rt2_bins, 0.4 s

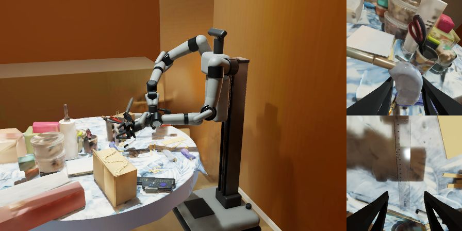R 389 -34 72, -1 1 -100, 24 97 1, 55. L 639 114 115, 95 -8 -31, 3 -94 34, 41. Camera 908 1767 825, -32 -88 -34, -94 34 0

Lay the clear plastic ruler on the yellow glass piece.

0 128 128 123 126 127 129 94 131 130 126 127 130 133 255
